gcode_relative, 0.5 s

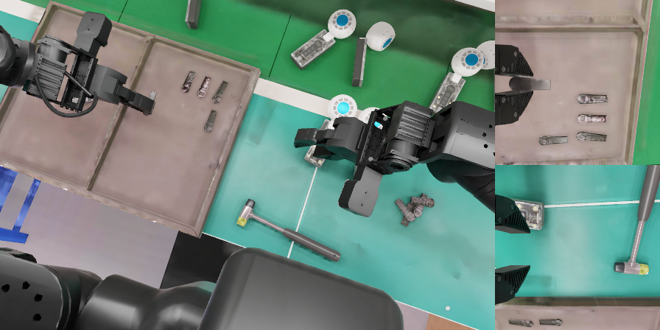R 349 -7 93, 3 41 -91, 5 91 41, 42. L 332 356 75, 12 -28 -95, -4 -96 27, 18. Camera 143 52 862, 16 6 -98, 31 -95 -1

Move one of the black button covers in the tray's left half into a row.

T1 G91 G1 X-4.9 Y-123.8 Z-0.4 A-5.4 B12.1 C-31.5 S42.2
T2 G91 G1 X18.5 Y-67.5 Z-24.6 A14.6 B5.2 C0.3 S3.5
